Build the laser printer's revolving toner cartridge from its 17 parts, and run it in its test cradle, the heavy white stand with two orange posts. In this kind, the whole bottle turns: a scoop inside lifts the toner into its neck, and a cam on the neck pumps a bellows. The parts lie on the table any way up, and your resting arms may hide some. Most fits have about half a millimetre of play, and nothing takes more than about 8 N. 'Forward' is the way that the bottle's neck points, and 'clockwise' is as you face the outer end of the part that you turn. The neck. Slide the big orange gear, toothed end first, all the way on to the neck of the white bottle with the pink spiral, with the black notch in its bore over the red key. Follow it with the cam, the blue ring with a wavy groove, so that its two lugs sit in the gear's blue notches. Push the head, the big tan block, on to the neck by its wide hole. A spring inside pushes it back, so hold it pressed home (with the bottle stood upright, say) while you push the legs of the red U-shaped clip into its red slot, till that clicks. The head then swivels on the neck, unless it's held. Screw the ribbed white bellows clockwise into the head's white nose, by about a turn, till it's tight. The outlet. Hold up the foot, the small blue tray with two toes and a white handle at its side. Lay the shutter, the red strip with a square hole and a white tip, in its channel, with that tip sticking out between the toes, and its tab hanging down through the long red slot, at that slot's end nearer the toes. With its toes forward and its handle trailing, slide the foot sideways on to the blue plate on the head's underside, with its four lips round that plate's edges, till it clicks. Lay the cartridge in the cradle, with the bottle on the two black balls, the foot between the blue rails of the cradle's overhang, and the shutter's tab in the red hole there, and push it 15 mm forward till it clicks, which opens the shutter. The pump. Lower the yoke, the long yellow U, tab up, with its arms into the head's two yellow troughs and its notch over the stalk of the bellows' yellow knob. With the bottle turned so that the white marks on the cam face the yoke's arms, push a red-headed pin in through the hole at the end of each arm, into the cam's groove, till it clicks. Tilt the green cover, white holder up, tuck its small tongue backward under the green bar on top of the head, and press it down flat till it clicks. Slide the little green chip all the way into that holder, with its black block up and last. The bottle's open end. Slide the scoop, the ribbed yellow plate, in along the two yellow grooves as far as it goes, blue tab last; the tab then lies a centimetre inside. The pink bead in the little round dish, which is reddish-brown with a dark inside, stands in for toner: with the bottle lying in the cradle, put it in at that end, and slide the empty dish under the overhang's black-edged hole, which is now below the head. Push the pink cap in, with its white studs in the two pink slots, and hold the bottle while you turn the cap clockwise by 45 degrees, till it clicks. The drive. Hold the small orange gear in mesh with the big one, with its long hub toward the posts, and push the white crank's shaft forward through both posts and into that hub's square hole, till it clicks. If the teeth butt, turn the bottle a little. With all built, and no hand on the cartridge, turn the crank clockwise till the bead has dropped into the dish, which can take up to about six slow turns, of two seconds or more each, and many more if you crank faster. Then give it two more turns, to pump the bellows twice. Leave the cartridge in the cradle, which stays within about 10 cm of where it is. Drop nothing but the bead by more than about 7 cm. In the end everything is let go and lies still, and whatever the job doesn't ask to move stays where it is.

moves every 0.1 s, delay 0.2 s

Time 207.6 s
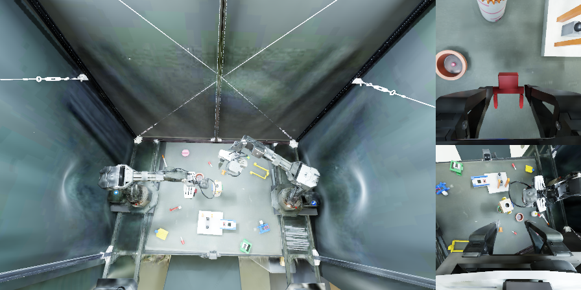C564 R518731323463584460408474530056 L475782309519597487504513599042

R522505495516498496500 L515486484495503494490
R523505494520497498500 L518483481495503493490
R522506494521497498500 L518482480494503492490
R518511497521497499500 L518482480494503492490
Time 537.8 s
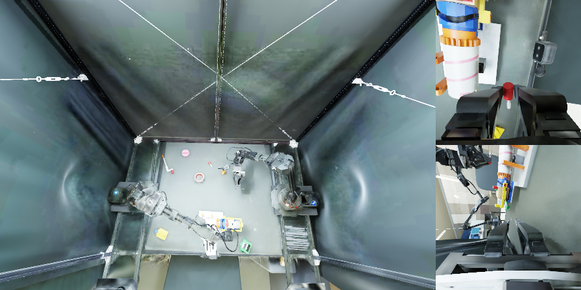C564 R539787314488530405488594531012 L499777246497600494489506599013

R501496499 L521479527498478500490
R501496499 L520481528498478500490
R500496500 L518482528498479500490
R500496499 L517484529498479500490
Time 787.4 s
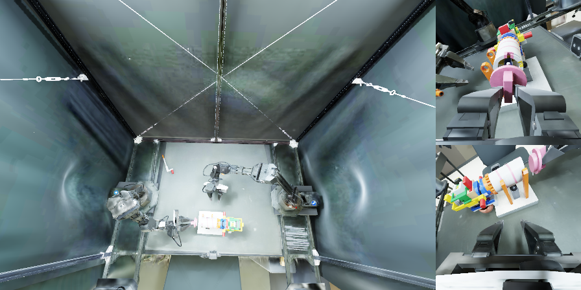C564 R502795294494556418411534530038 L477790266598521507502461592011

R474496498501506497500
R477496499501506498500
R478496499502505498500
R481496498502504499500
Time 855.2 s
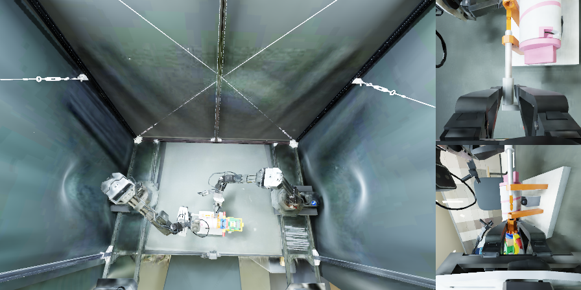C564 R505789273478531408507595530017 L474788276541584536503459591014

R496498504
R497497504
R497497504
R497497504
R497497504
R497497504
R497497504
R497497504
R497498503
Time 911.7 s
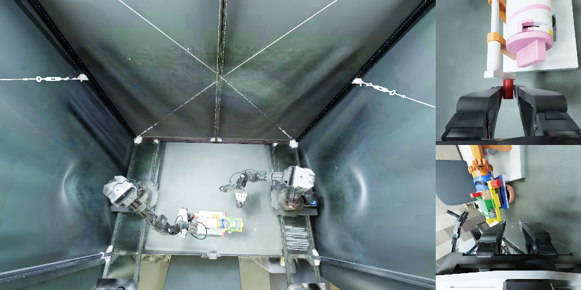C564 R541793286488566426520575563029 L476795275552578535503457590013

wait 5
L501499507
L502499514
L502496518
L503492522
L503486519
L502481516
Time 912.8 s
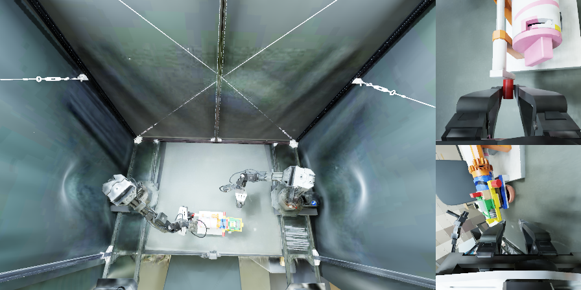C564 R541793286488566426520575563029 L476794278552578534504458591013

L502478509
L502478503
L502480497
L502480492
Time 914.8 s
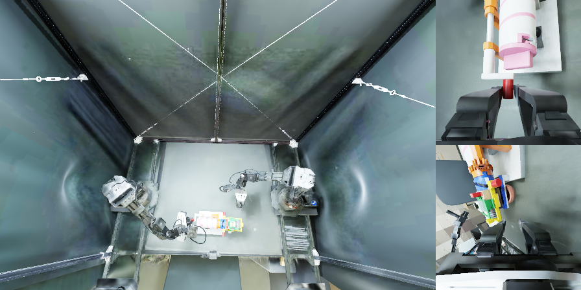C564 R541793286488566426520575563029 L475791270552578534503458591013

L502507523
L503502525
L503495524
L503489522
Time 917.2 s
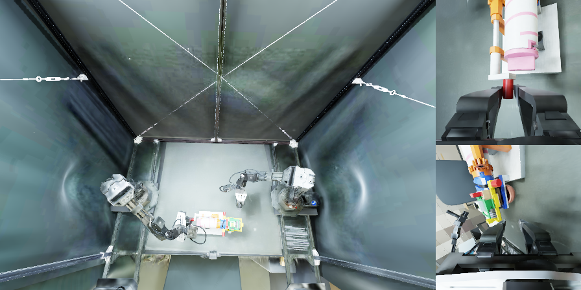C564 R541793286488566426520575563029 L475786269552578535502458591013

L502510502
L502511503
L502511503
L502510503
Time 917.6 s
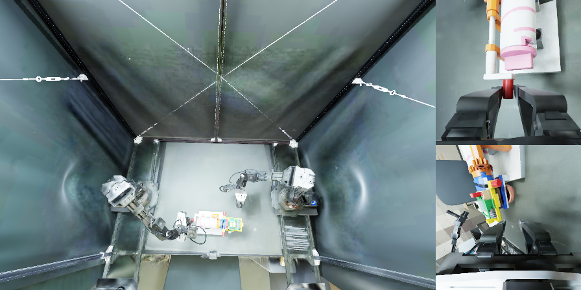C564 R541793286488566426520575563029 L475789269552578535503458591013

L502508503
L502506502
L502505502
L502504502
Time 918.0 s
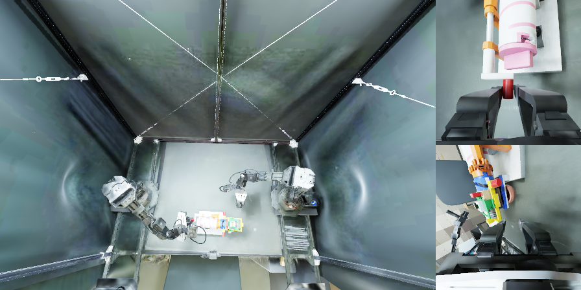C564 R541793286488566426520575563029 L475790270552578534503458591013

L502504502
L502504502
L502504502
L502504502
L502502501
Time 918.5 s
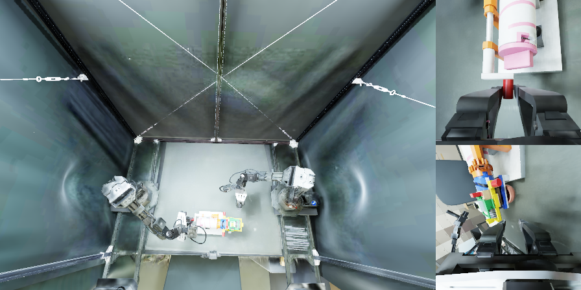C564 R541793286488566426520575563029 L475791270552578534503458591013

hold
hold
hold
L501500499500500500518
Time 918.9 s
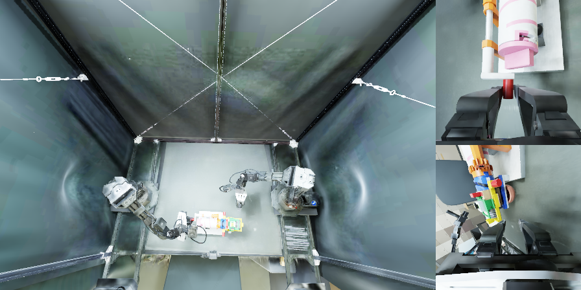C564 R541793286488566426520575563029 L475792270552578535503458591013

L501500500500500500518
R500497502 L501500500500500500517
R501495504 L500500501500499500505
R501488509500500500512 L495494498500499501507
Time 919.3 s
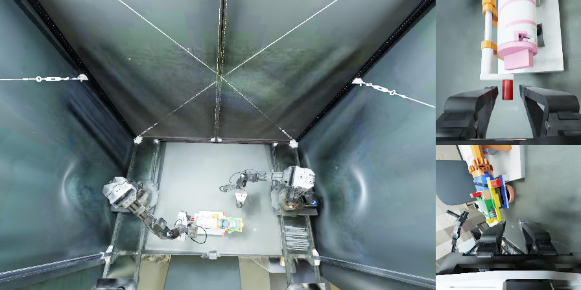C564 R541793286488566426520575563029 L476792270552578535503458590030

R501481515500500500512 L490487495500499500505
R499473521500501501518 L484478490500500500513
R499469524501501502512 L480470485499500499511
R500465527501501502517 L477465482498500499518
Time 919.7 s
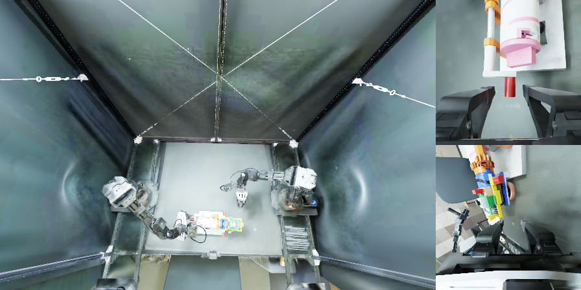C564 R543789287490566426521575563042 L474790271551578536503456590040

R500463529501501501511 L475462481498500499513
R500464529501501501508 L474460480498500499510
R501466527 L473460481
R500475519 L480470485
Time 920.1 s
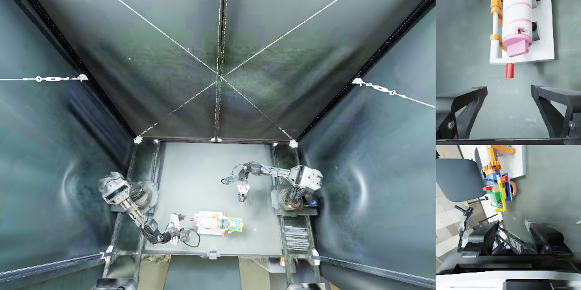C564 R544778295490566426520575563061 L466780266551578536503456590060

R499484513 L487479489
R498490509 L492486492
R498491508 L493487494
R497491507 L493488493
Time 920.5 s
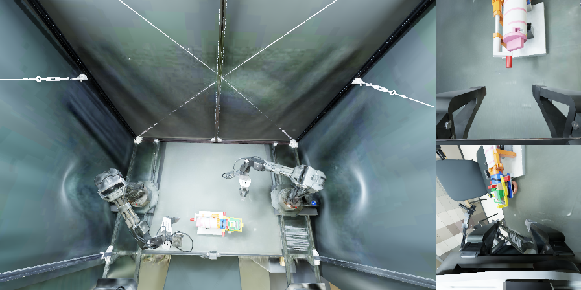C564 R545771300490566426520574564062 L460772262551578536502456590063

R497491508 L493488492
R497492507 L494489493
R497494507 L496492494
R497495506 L497494495
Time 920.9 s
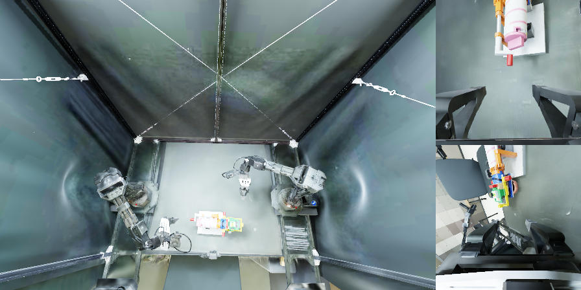C564 R545770301490566426520574564062 L458770262551578537502456590063

R498496505 L498494495
R497496505 L498494496
R498497504 L498494496
R498497503 L498495495
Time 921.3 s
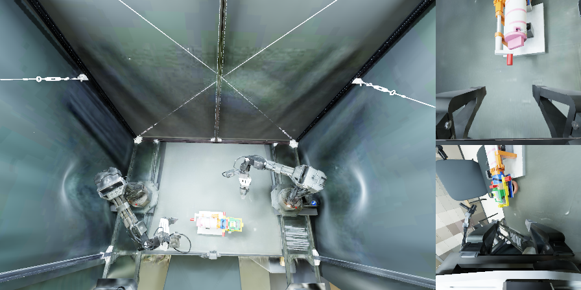C564 R545769302489566426520574564062 L458769261551578537502456590063

R498497503 L498495495
R498497503 L498495495
R498497503 L498495495
R498498502 L498495495
L499496497
L500497498
hold
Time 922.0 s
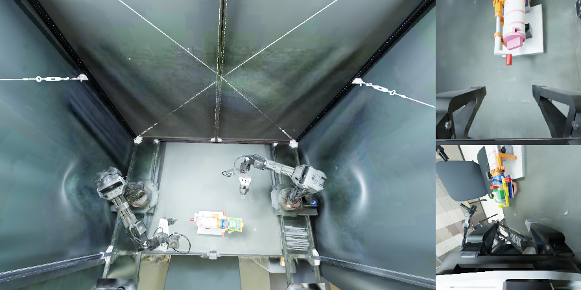C564 R544769303489567426520574564062 L458768260552578536502457590063

hold
hold
hold
hold
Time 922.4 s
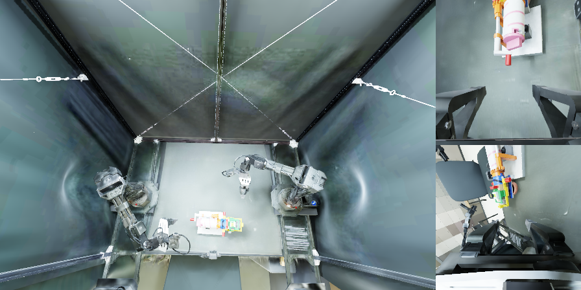C564 R544769303489567426520574564062 L458768260552578535502458591063

hold
hold
hold
hold
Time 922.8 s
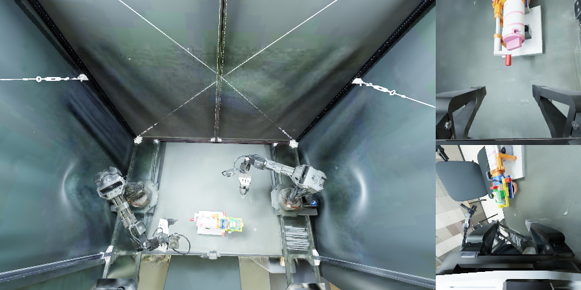C564 R544769303489567426520574564062 L458768260552578535502458591063

hold
hold
hold
hold
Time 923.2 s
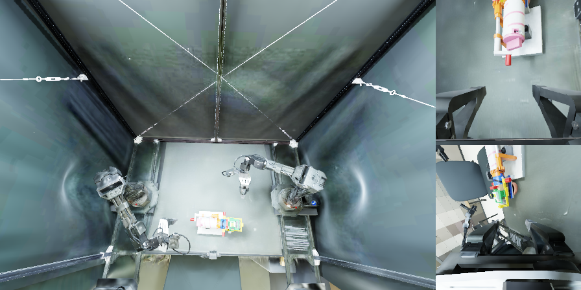C564 R544769303489567426520574564062 L458768260552578535502458591063

hold
hold
hold
hold
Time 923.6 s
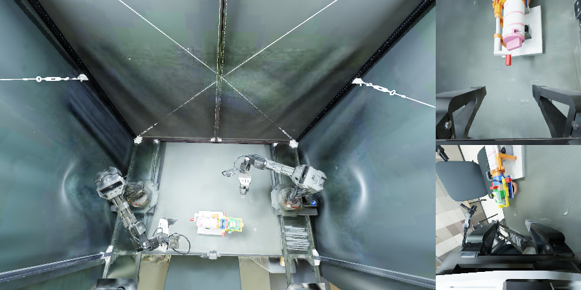C564 R544769303489567426520574564062 L458768260552578535502458591063

done
